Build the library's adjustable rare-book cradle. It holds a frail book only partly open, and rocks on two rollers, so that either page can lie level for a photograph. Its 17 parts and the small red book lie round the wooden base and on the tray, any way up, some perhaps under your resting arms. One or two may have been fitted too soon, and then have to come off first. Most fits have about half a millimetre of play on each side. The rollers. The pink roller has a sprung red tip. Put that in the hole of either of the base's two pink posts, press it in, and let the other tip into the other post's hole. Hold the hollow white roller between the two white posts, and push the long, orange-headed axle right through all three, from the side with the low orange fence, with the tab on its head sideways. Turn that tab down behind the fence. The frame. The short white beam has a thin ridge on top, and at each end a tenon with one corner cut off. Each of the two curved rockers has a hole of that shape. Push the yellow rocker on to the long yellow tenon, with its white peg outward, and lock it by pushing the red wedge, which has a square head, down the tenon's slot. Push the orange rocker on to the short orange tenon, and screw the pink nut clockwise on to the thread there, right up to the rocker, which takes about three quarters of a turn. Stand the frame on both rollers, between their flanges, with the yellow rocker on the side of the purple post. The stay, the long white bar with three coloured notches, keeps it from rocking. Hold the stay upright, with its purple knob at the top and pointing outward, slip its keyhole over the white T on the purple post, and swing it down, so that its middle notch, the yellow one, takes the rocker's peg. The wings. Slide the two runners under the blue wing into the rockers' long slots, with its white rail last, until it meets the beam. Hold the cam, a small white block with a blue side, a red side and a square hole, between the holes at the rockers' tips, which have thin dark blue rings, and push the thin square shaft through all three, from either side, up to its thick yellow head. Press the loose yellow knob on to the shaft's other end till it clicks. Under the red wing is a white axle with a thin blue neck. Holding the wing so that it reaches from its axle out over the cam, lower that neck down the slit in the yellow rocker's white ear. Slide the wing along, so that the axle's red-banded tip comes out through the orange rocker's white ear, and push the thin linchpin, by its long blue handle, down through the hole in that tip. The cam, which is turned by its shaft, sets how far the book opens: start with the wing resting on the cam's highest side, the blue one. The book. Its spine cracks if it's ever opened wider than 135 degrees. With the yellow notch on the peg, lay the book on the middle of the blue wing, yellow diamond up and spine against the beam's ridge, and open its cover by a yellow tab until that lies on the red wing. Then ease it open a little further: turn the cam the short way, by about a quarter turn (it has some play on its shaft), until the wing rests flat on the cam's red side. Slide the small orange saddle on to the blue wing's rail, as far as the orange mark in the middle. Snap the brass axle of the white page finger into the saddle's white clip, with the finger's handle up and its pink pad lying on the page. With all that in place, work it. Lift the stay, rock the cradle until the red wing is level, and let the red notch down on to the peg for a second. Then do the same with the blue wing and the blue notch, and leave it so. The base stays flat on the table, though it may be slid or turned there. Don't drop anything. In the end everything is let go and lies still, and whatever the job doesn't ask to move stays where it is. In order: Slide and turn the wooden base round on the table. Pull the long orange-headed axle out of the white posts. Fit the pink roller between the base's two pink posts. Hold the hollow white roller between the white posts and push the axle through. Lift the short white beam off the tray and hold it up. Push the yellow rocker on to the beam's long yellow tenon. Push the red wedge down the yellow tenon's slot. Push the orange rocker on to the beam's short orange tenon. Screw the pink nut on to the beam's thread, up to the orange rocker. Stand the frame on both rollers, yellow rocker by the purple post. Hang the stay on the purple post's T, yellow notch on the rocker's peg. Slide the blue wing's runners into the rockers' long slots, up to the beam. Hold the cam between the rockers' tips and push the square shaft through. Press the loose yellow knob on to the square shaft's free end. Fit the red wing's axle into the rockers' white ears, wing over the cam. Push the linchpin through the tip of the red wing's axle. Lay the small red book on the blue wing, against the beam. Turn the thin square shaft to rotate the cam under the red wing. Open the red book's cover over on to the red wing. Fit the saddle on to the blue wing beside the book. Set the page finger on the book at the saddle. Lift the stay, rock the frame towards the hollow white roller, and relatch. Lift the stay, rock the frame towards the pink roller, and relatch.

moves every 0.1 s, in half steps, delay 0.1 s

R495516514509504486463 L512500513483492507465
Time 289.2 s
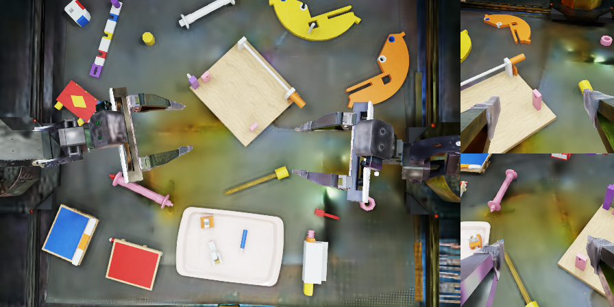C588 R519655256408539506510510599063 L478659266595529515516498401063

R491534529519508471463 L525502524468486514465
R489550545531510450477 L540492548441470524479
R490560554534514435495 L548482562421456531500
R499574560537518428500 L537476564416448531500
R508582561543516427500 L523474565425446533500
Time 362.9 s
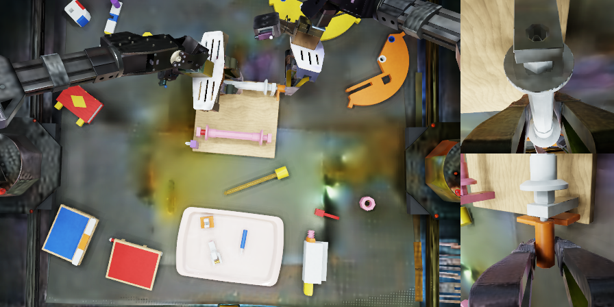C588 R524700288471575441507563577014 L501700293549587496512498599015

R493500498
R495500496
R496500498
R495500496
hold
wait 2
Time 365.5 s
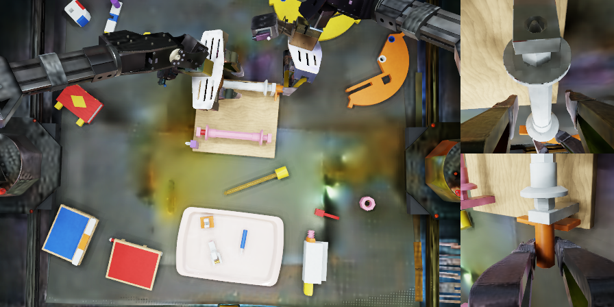C588 R523700288470576442507563578014 L500697293549587495513498599036

L456400443536570496500
L455402421548588495500
L457412410551592495500
L453424413551592495500
L451430419551592495500
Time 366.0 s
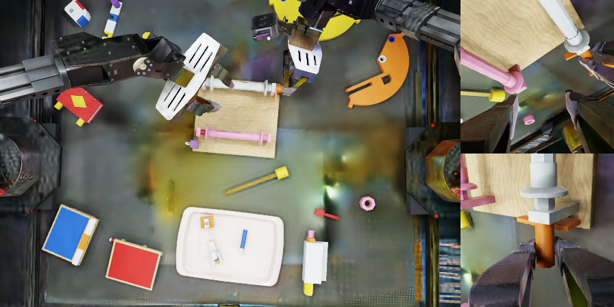C588 R523700288470576442507563578014 L493675281552585494562468572036

L446438426552590497500
L442442428554590495500
L438446432554590495500
L436450436554590495500
L430454442555590494500
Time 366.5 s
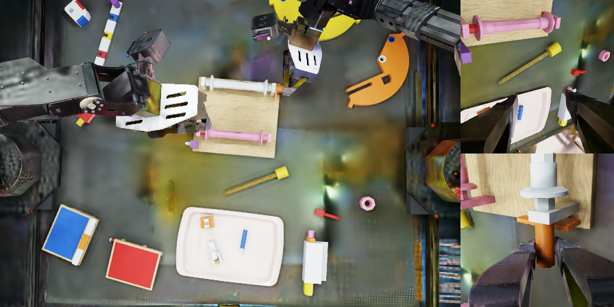C588 R523700288470576442507563578014 L482658264553585493585447497036

L428458446558588495500
L425464451558588495500
L423468455559588496500
L421472463559586496500
L420476469559586496500
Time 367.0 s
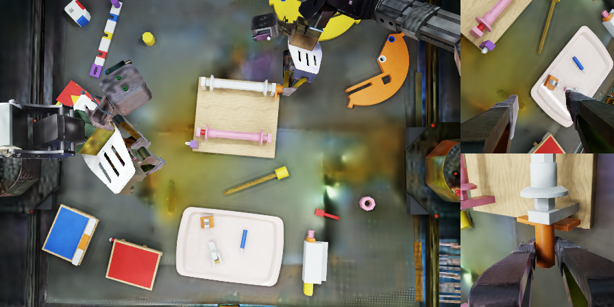C588 R523700288470576442507563578014 L465645253554584493551461423036

L426484477556578499500
L433490482552568499500
L453500490538550502500
L468506494528536502500
L484516499515520504500
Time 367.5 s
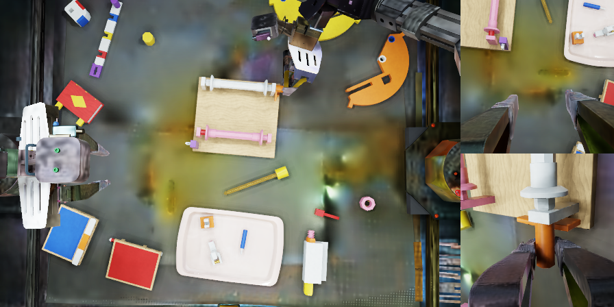C588 R523700288470576442507563578014 L450638249556583496501494400036

L496520498508508507500
L503522498503504508500
L506520498502502506500
L506520498502502506500
L506520498502502506500
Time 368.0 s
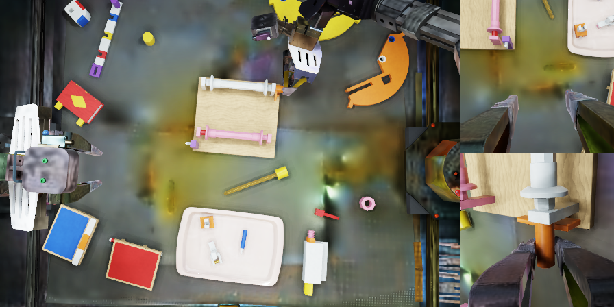C588 R523700288470576442507563578014 L448638248556583496496498400036

L504516499
L504508499
L502504499
hold
hold
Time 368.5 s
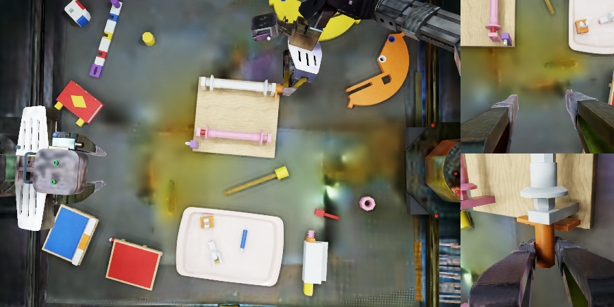C588 R523700288470576442507563578014 L449640248554584496495499400036

hold
R503502500529498496490
R501502504556500496490
R501500504575498495490
R502502506580498494490
R500500507580498494490
R501500509580498494490
